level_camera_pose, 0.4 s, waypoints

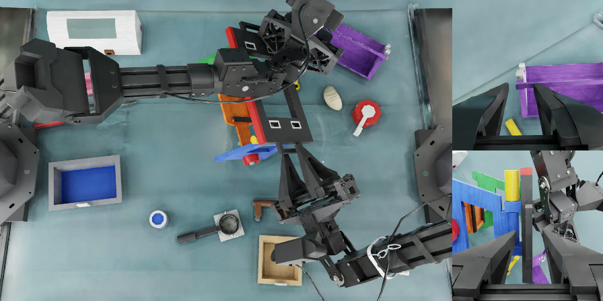R 115 647 162, -43 -16 89, 61 -77 16, 26. L 169 674 434, 47 45 76, 84 3 -54, 25. Camera 783, 0 97 26, 100 0 0
R529662291457484589561423516026 L542669358547545576584503446025

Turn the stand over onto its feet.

R528662291457484589562423516022 L542670359547545576584503446026
